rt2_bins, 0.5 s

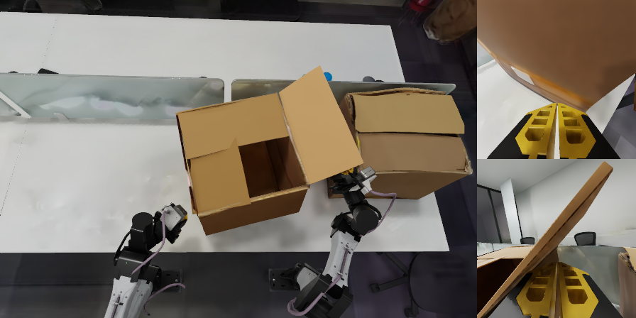R 337 -329 384, 86 43 29, 47 -87 -11, 0. L 211 147 189, 61 -61 -51, -71 -71 0, 0. Camera 21 10 1183, 37 -5 -93, -1 -100 5

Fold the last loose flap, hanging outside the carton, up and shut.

0 126 163 154 109 146 165 255 128 128 128 128 128 128 255
